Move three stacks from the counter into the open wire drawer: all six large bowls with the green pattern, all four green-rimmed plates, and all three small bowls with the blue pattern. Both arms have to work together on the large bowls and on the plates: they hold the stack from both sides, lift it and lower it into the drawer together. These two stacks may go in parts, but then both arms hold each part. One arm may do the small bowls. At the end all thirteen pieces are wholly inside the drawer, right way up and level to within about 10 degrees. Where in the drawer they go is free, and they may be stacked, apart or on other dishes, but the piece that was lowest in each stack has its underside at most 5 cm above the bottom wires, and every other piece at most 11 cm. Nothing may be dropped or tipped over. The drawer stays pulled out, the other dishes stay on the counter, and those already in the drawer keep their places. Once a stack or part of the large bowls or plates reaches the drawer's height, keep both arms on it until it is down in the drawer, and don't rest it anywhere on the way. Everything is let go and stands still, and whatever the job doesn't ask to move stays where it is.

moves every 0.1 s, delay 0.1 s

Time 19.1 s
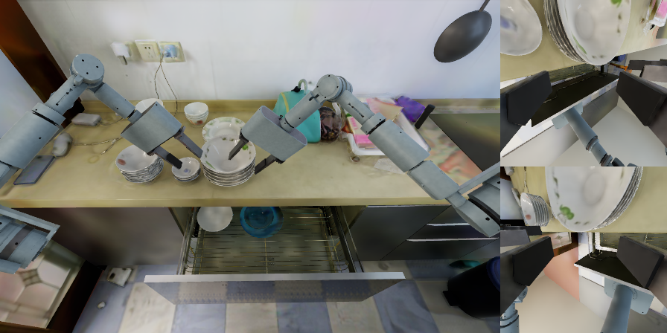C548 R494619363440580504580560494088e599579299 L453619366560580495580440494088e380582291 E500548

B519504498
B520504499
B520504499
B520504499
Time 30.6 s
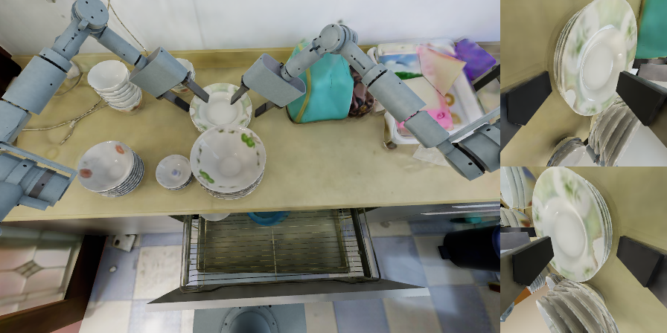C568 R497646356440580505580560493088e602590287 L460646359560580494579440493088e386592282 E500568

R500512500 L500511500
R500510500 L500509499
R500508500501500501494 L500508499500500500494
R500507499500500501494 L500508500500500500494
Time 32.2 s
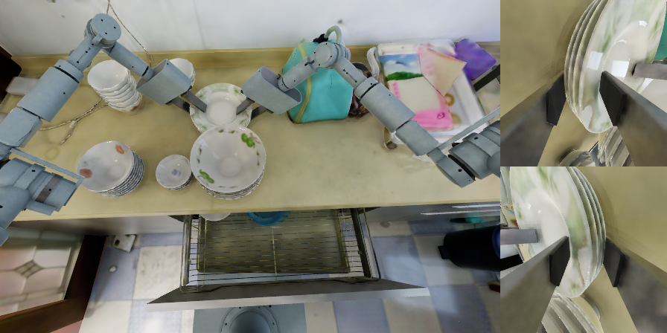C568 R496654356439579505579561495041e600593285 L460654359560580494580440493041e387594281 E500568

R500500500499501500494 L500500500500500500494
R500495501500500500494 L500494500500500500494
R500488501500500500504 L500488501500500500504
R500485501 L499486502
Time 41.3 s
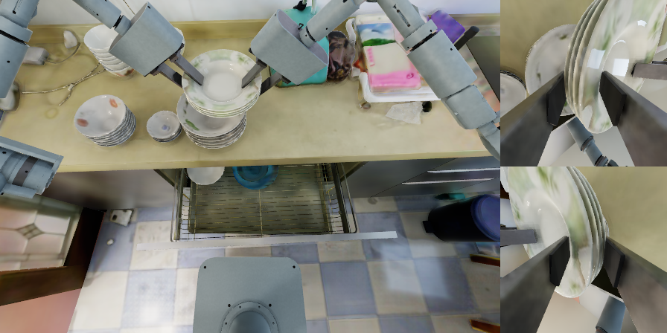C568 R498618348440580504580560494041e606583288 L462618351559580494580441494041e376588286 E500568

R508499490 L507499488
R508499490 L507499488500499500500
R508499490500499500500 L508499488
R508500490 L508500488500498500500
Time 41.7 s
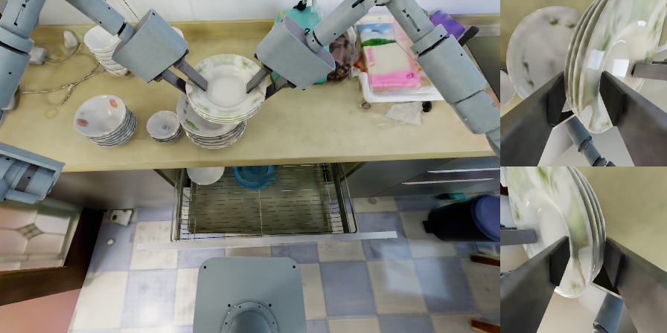C568 R501618343440580503580560496041e610584287 L465617346559580495580441496041e375591284 E500568

R508500490500499500500 L507500488
R508499490 L507500487
R508499491500499500500 L507499488500499500500
R508499491 L507499489
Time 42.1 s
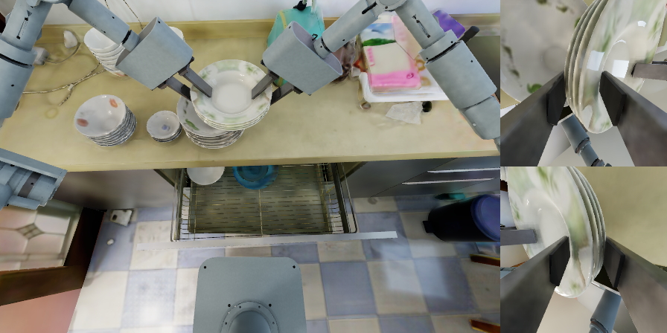C568 R504618339440580502580560497041e615585285 L468617341559580496580441497041e375594282 E500568

R508499490 L507500489501499500500
R508499490500499500500 L508499488
R508499490 L508499487500499500500
R508499491 L508499488
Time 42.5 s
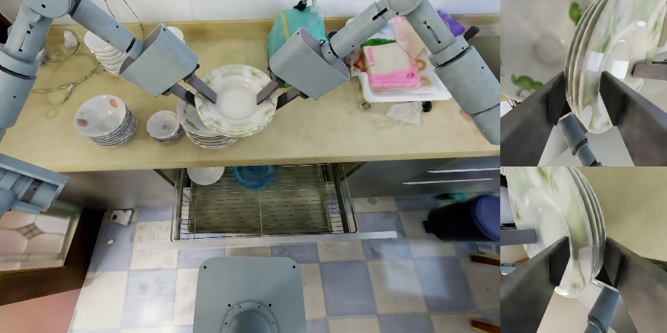C568 R507618335440580501580560498041e618586284 L471617336559580497580441498041e375596281 E500568

R508500490500499500500 L507500488500499500500
R508500490 L507500488
R508499491 L507499488500499500500
R508500491500499500500 L508500488
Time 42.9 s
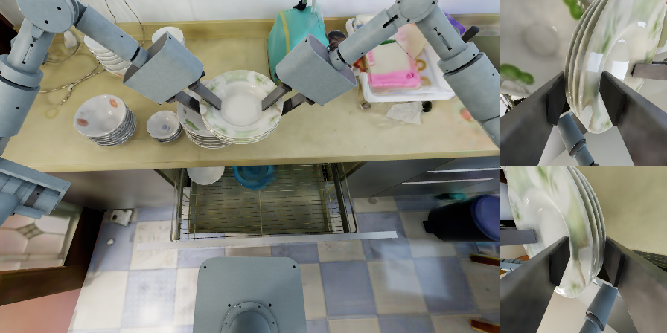C568 R511618330440580500580560500041e623587282 L474617331559580498580441500041e375599279 E500568

R508500491 L508501488500499500500
R508501490 L507501488
R508501490500499500500 L507501488500499500500
R509501490 L508501488
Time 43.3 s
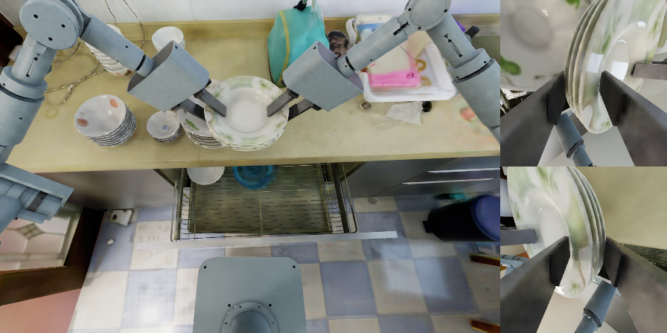C568 R514619326440580499580560501041e627588279 L478618326560580499580441501041e376601278 E500568

R508501491 L507501489500499500500
R507502491500499500500 L507503489
R507504490 L507504488500499500500
R508504490 L507504488
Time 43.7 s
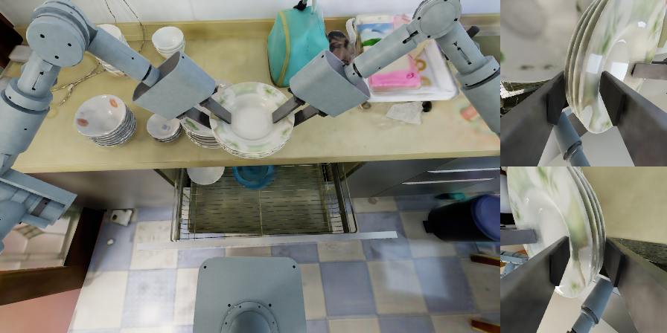C568 R517620322440580498580560502041e631589277 L481619321560580500580440502041e376603276 E500568

R508504491500499500500 L508504488500499500500
R508505491 L508504489
R508504490 L507504489500499500500
R508505491 L506506490
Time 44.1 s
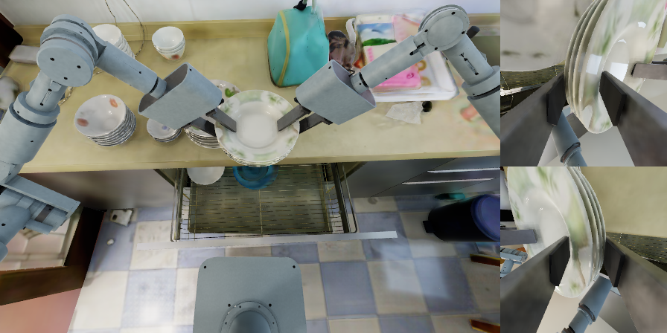C568 R520622318440580497580560503041e635591274 L484621317560580501580440503041e377606274 E500568

R507507492500499500500 L506507489
R507508491 L506508490
R507508491 L507508490500499500500
R507508491 L507508490
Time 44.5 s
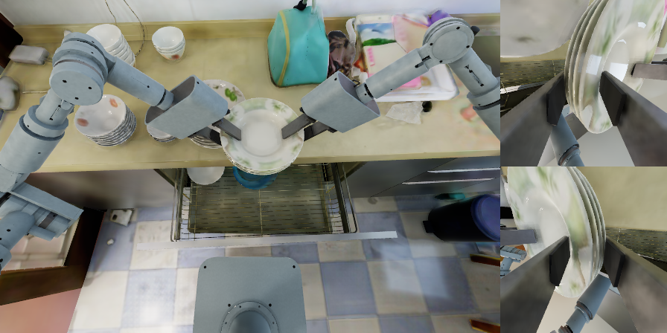C568 R523625314440580497580560503041e638592271 L487624313560580501580440504041e378609272 E500568

R506507491 L506507490
R506508492 L505508491
R506510493500499500500 L505509491
R506510493 L506510491500499500500
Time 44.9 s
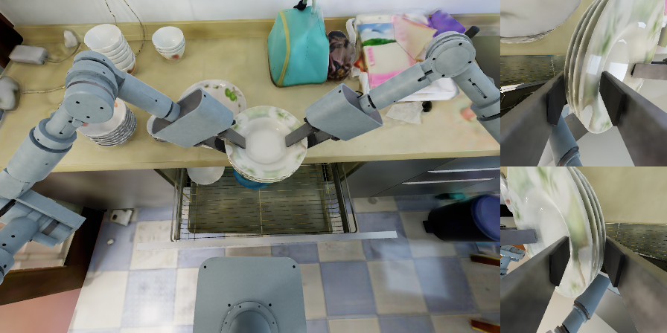C568 R525629310440580496579561504041e642593267 L489628309560580501580440504041e379611270 E500568

R506510492 L506510491
R506510492 L505510491
R506510492 L505511491
R506510492 L506510491
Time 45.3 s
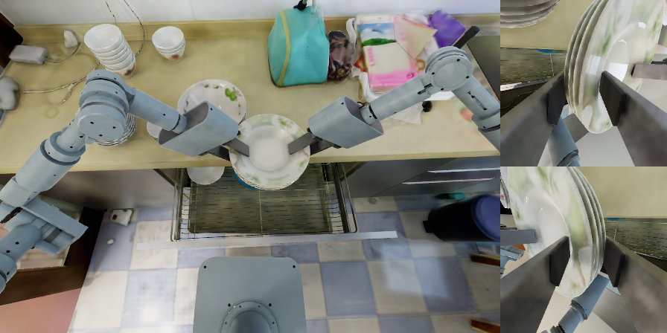C568 R528633307440580496579561504041e645595264 L491632305560580502580440505041e379614267 E500568

R506510493 L505510492
R506510493 L505510492500499500500
R505510493500499499500 L505510492
R506510493 L505510491
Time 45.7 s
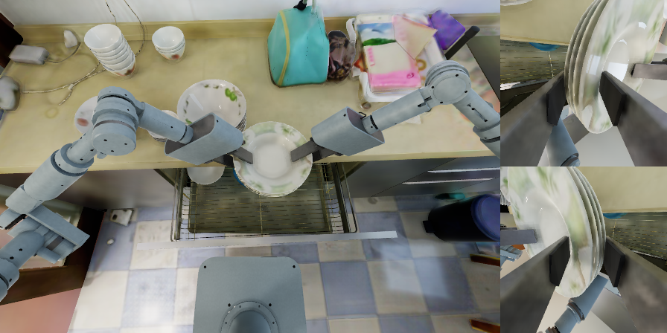C568 R530637304440580496580560505041e647596260 L494637302560580503580440505041e380617264 E500568

R505510493 L505510491
R506511492 L505511491
R506511492 L505511492
R506510493 L505511492
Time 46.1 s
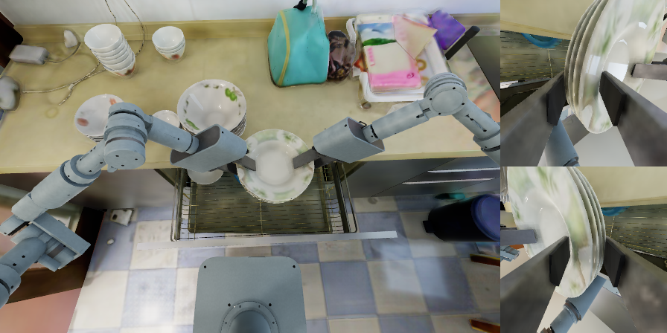C568 R532642301440580496580560505041e650597257 L496641299560580503580440505041e380620261 E500568

R506510493 L505510492
R505510493 L505510492500499500500
R505511493500499500500 L505511492
R506511493 L505511491
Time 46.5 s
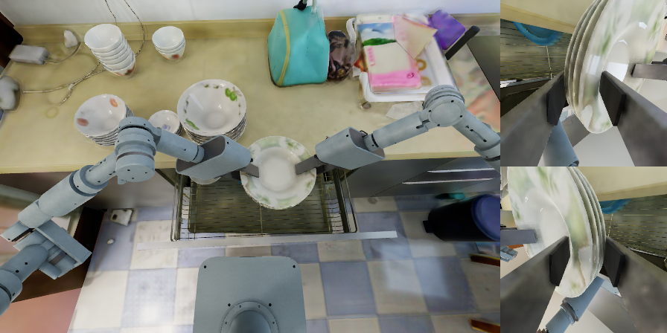C568 R534646298440580495580560506041e652598253 L498646296560580503580440506041e381622258 E500568

R506511493 L505511492
R505511493 L505511492
R505511493 L505511492
R505511493 L504511492
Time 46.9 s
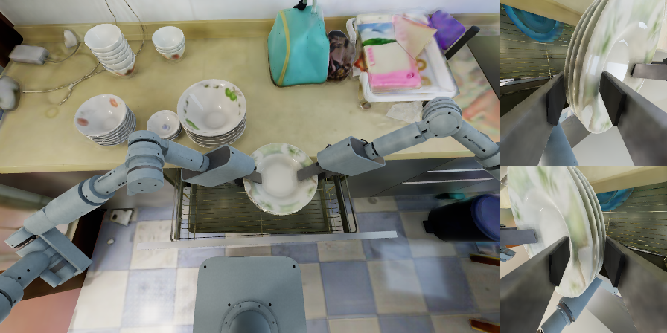C568 R536651295440580495580560506041e654599250 L500650293560580503580440506041e382624255 E500568

R505512494 L504512494
R504512495 L503513494e504508489
R503512495 L503513494e504508488
R504513495 L503513495500499500500
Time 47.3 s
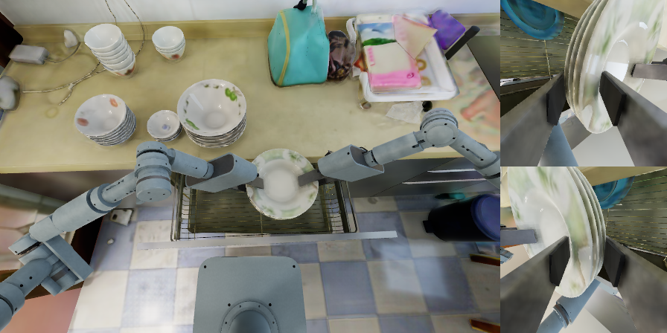C568 R537656293440580495580560506041e656600246 L501655290560580503580440506041e383627251 E500568

R504513495e504498496 L503513495
R503513497e503498497 L502513496
R502513498500499500500 L502514497
R501513498 L501514497
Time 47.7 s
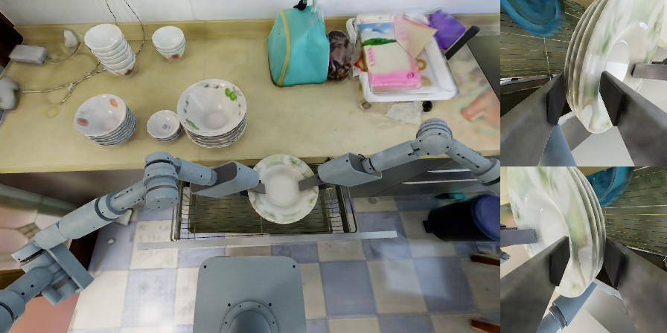C568 R539662291440580495580560506041e657600244 L502661289560580504580440506041e383629247 E500568

R501513498 L501514497
R501514498 L501514497
R501513498 L501514497
R501513498 L500514498
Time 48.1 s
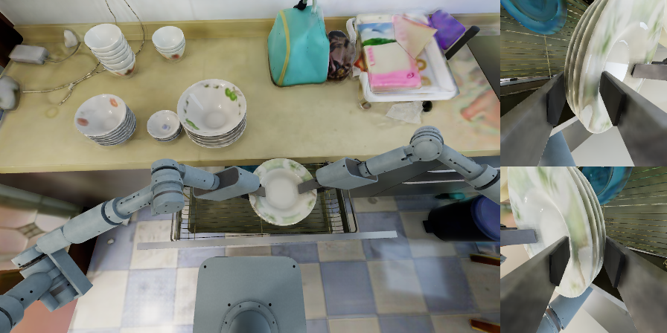C568 R539667290440580495580560507041e656602243 L503667288560580504580440507041e382630245 E500568

R500513499 L500514499
R499513500 L500514499
R500514500 L500514499
R500514499 L500514500
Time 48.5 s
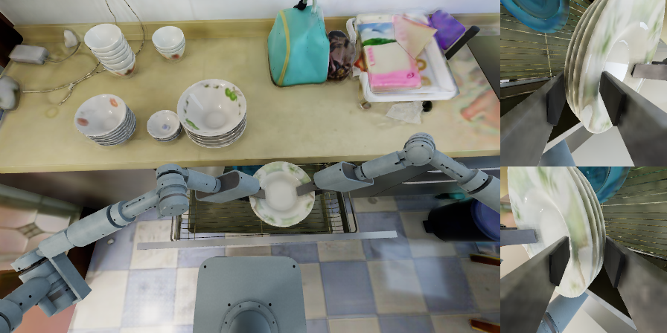C568 R539673290440580495580560507041e655604241 L503673288560580504580440507041e382631243 E500568

R500514499 L500514500
R500514500 L500514499
R500513500 L500514499
R500512499 L500514499
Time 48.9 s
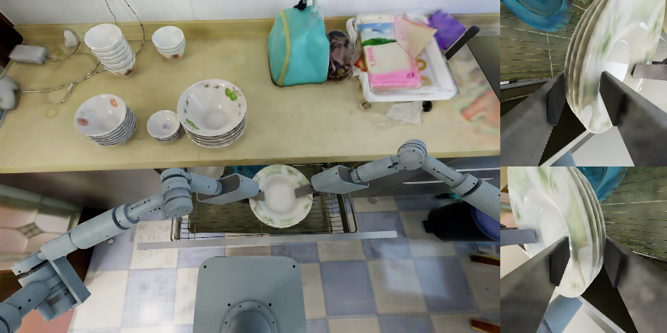C568 R539679290440580495580560507041e654606240 L503679288560580504580440507041e382632241 E500568

R500513500 L499514499
R500514500 L500514499
R499513500 L500514499
R500513499 L500514499
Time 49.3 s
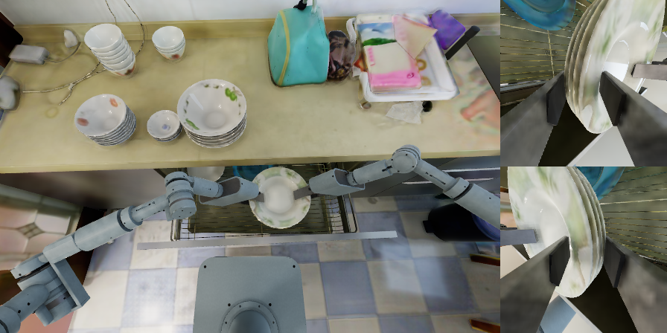C568 R539685290440580495580560507041e652609239 L503685288560580504580440507041e382632239 E500568

R500513500 L500514499
R500514500 L500514499
R499513499 L500513499
R500513499 L500513500
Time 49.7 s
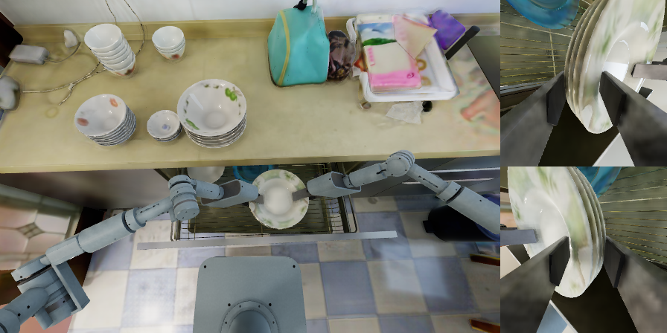C568 R539690290440580495579560507041e651610238 L503690288560580504580440507041e382633238 E500568

R500513500 L500514500
R500513500 L499514499
R499513500 L500514499
R500514500 L500514500
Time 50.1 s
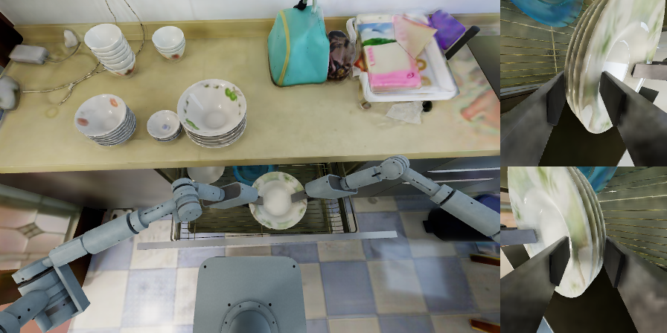C568 R539697290440580495579560507041e649613237 L503696288560580504580440507041e382634237 E500568

R500514500 L500514500
R500513499 L500514499
R499512499 L500514499
R499513500 L500514499
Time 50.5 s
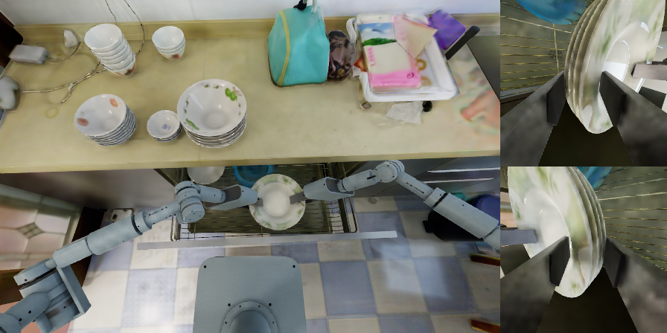C568 R539703290440580495580560507041e647615236 L503702287560580504580440507041e383634236 E500568

R500513500 L499514499
R500513500 L500514500
R499513500 L500514500
R499514500 L500514499
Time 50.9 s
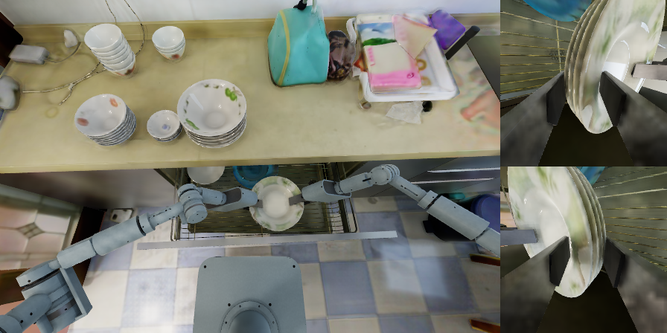C568 R539709290440580494580560507041e644617236 L503708287560580504580440507041e384634235 E500568

R500514500 L500514499
R500513500 L500514500
R500512500 L500513500
R499512500 L500513499
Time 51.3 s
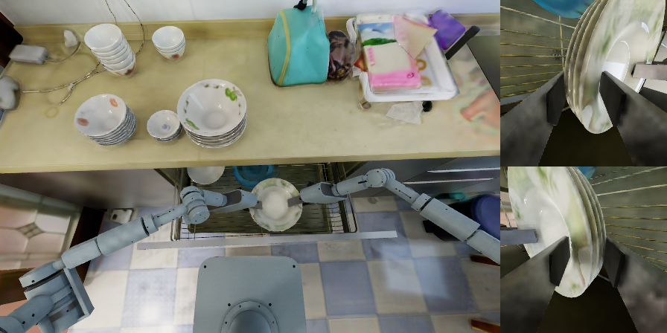C568 R539714290440580494579560507041e642619235 L503714287560580504580440507041e385635234 E500568

R499513500 L500514499
R499513500 L499515499
R500514500 L499514500
R500514500 L500514500
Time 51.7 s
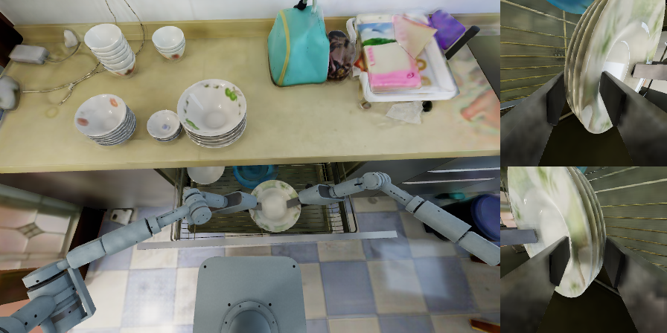C568 R539720290440580494579560506041e639622234 L503720287560580504580440507041e387635234 E500568

R499513500 L500514499
R499513500 L500514499
R500512501 L500513499
R500512501 L500513500
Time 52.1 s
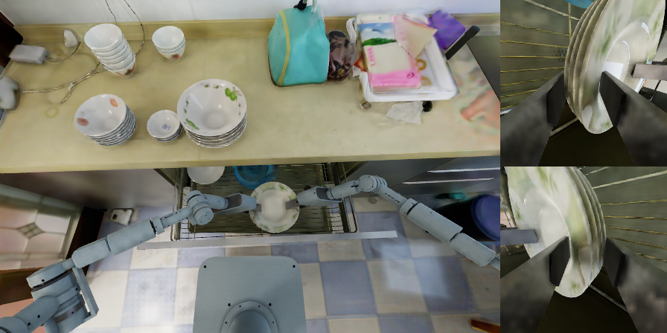C568 R539726290440580494579560507041e636624234 L503726287560580504580440507041e389635234 E500568

R499513500 L500514500
R499514500 L500514499e508502497
R500513500 L500514499
R500512500 L501513500500499500500
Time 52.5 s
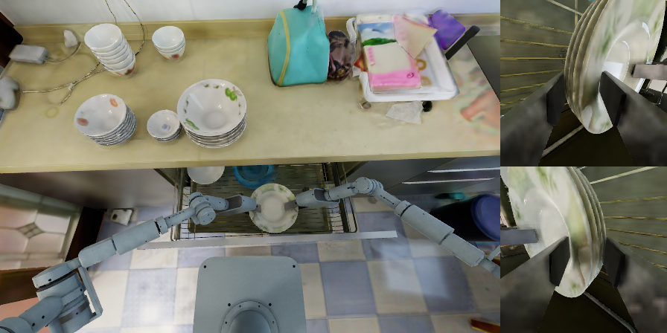C568 R539732290440580494579560507041e632626234 L503732287560580504580440507041e391636234 E500568

R499509500 L500510500
R499506500 L500507499
R500506501 L500506499
R500506500 L500507500
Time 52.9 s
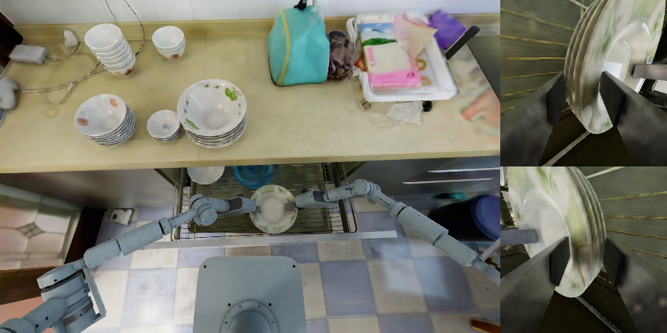C568 R539736290440580494579560507041e630627234 L503735287560580504580440507041e393636233 E500568

R500503500 L500504500
R500501501
R500500501500499500518 L500500500500500500518
R500499501500499500518 L500500500500500500518
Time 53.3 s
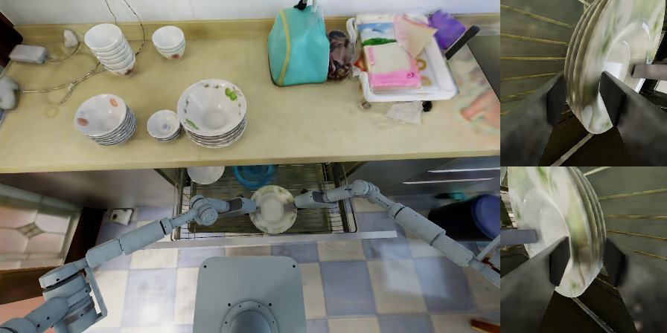C568 R539736290440580494579560506052e629627234 L502736287560580504580440506052e394636234 E500568

R500499501500500500506 L500500500500500500506
hold
hold
hold
R500496500500499500516 L500496500500500500516
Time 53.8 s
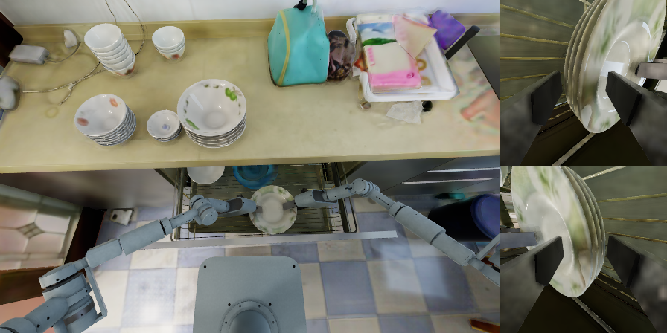C568 R539736290440580494579560506060e629627234 L502736287560580504580440506059e393636234 E500568

R501493500500500500516 L499493500500500500516
R502492501501500500518 L499492500500500500518
R502492500500500500513 L499493501500500500514
R501490500 L499490501
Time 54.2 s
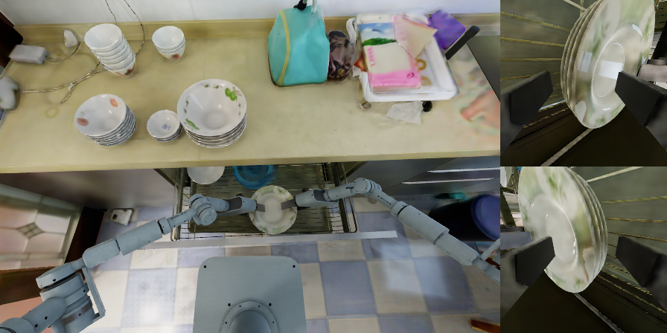C568 R539733290440579494579561506089e631626234 L502733287560580504580440506088e392636233 E500568

R501487501 L499486500
R501486501 L500485500
R501486501 L499486500
R501485500 L499486501
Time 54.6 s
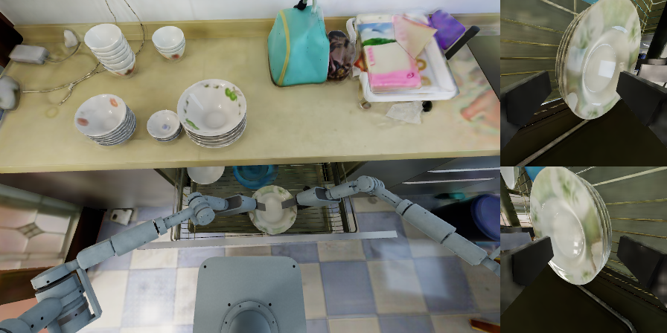C568 R539728291440579494579561506089e634624234 L502727287560580504580440506088e389636233 E500568

R501485501 L500486501
R501486501 L500486501
R501487500 L500487500
R501493500 L499493500
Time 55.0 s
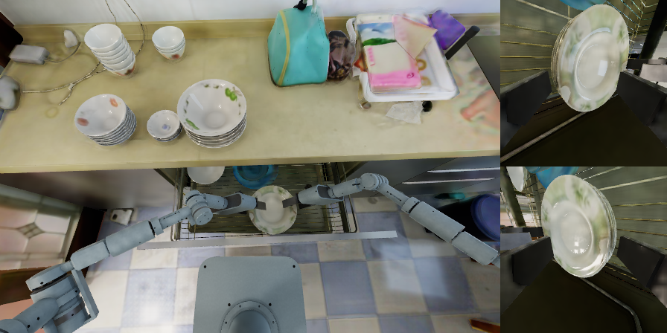C568 R539722291440579494579561506089e637623235 L502722287560580504580440506088e388636233 E500568

R501498501 L500498501
hold
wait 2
L494496502e495499502
L479486507498500500500e482495505
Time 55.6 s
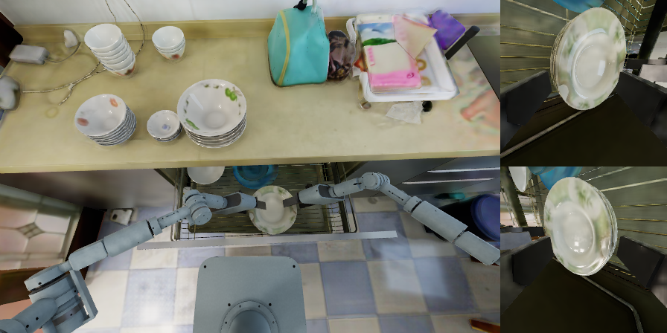C568 R539721291440579494579561506089e638622235 L502721287560580504580440506088e385635233 E500568

L461472513496500500500e466489510
L445455517495502499500e452482514
L435439514495504499500e441475515
L430423507496506498500e435467513
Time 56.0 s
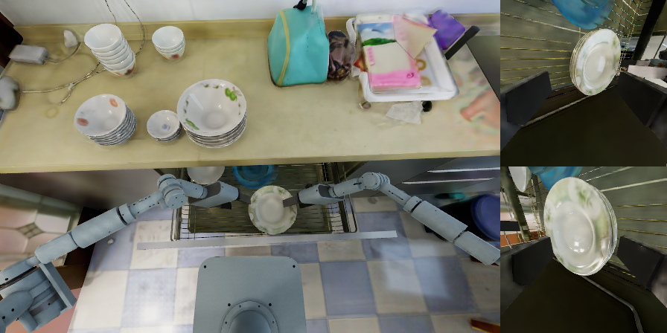C568 R539721291440579494579561506089e638622235 L480703292561579495579440509088e367628237 E500568

L428412496497510498500e432460508
L430408483499513498500e435456504
L435410472500515499500e440454498
L441420463501515500500e448455494
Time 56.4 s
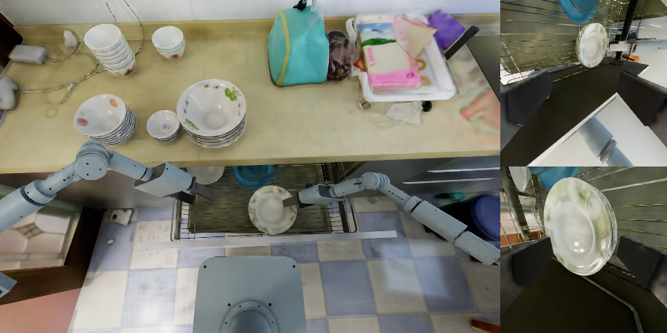C568 R539721291440579494579561506089e638622235 L451665284560577480578438496088e342612239 E500568

L451434462502514501500e458461491
L463453466501511502500e470470491
L479472479501507501500e483482494
L491490493e493492498
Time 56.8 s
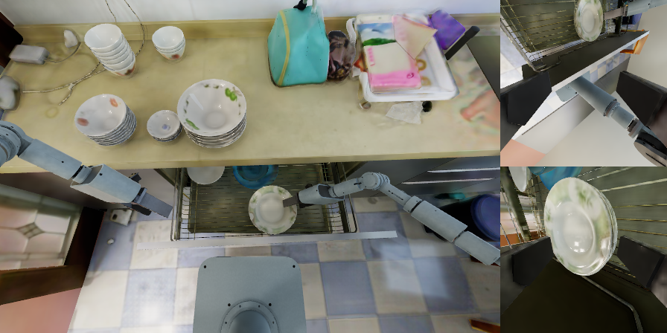C568 R539721291440579494579561506089e638622235 L436644270556578472577439482088e328599237 E500568

L498498500
hold
hold
hold
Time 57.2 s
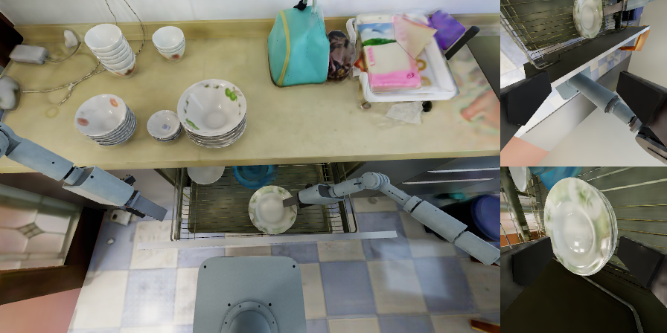C568 R539721291440579494579561506089e638622235 L435643270555578472577439482088e327598237 E500568

hold
L500500504e501500502
L500500516501499500500e505502507
L500500533503498500500e509504514
L501499548504498499500e515505521
L501496560504498499500e519504528
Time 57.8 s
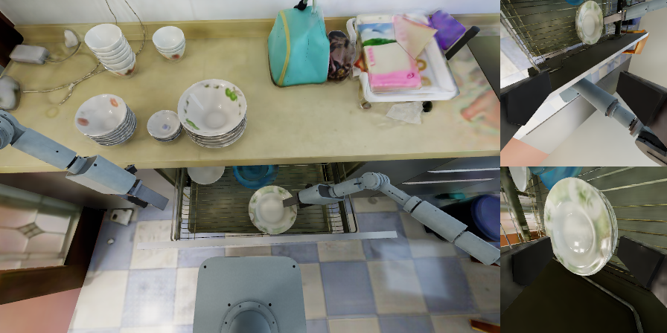C568 R539721291440580494579561506089e638622235 L435644282556579475577439482088e331599243 E500568

L501493567504498499500e524503534
L503489572505498498500e528501537
L505485573504498497500e531498540
L507482571503498497500e534494542
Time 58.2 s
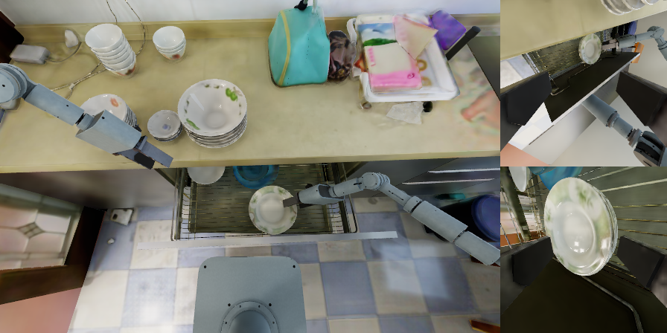C568 R539721291440580494579561506089e638622235 L435641308558579481577439480088e340600255 E500568

L509479567502499497500e536490542
L511478560501500497500e538486541
L514477553501501496500e538483539
L516476544500502496500e538481535
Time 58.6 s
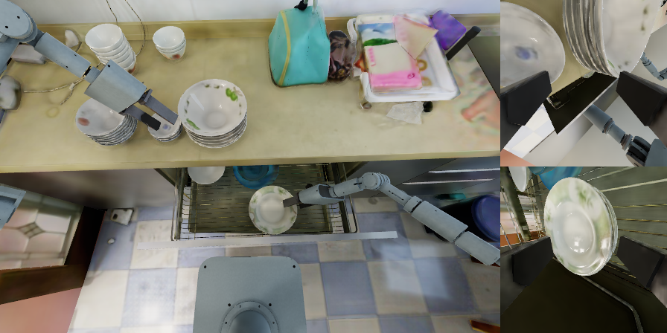C568 R540721291440580494579561506089e638622235 L439632338562576483573435479088e357594274 E500568

L517477536499503497500e537479532
L518479528499503497500e533478527
L517481521499503497500e529480522
L514484515499503498500e524483517
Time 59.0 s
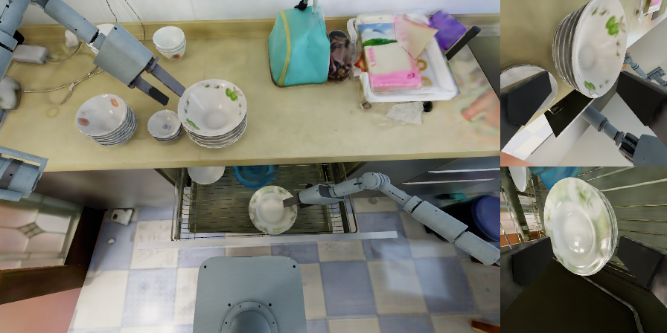C568 R540721291440580494579561506089e638622235 L446624350565573479570432477088e370587285 E500568

L511488510e518487512
L507493505499501499500e510492506
L503497501e504497503
hold
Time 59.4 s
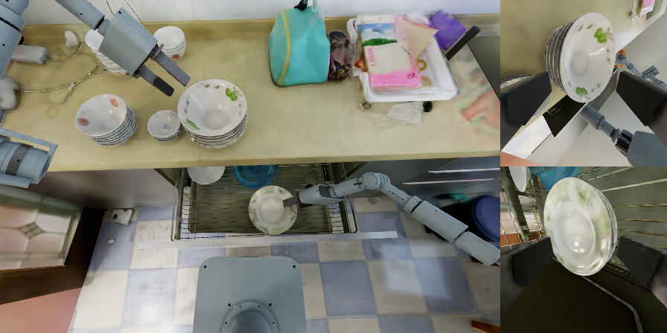C568 R540721291440580494579561506089e638622235 L449621353565572477568431477088e376583289 E500568

hold
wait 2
R497494501e501499500
R491480505500501501500e503497502
R483462510500502503500e504495505
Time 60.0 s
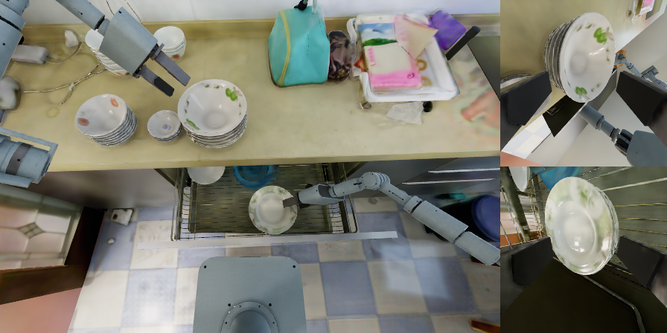C568 R538718291439579494579561505089e639621235 L449621353565572477568431477088e376583289 E500568

R478445513500502504500e506493507
R476434512501503504500e507491509
R477428510501503503500e508490510
R480427505501502502500e507489511
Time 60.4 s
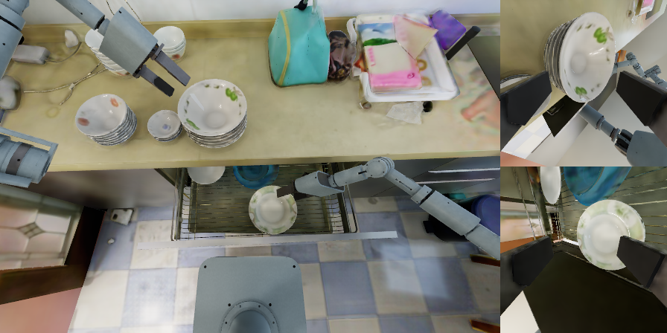C568 R528692295435576496576565501089e642618238 L449621353565572477568431477088e376583289 E500568

R484430502502503502500e507489510
R488437498502503501500e507490509
R492447496502502500500e505491508
R495460496502502500500e504493506
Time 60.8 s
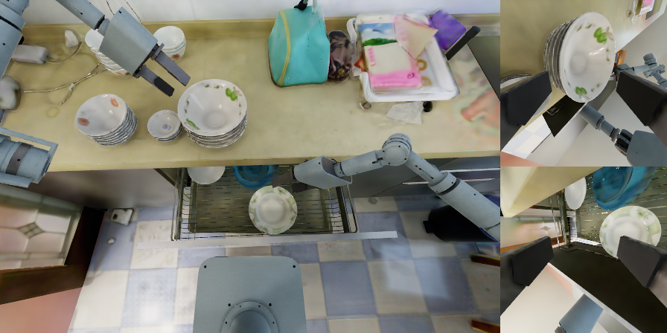C568 R523665295434575501575566499089e644614242 L449621353565572477568431477088e376583289 E500568

R498477497e503496503
R499492499e501498501
hold
hold
